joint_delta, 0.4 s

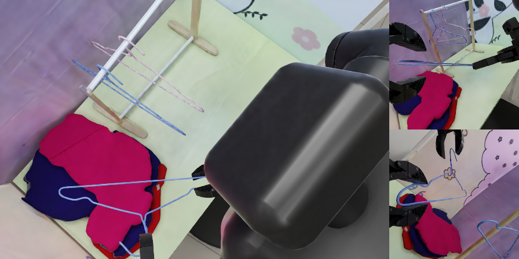R joints 48 -22 36 -108 -24 -23 22, 123 69 228, 62 78 -7, 58 -52 -63, 45. L joints 79 8 65 -151 -64 -61 2, 140 245 355, 62 -53 -59, -26 56 -78, 58. Camera 127 76 1012, 11 -16 -98, -82 -58 0

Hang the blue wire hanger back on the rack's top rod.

R528499481570423445543455 L517507495496493521513505
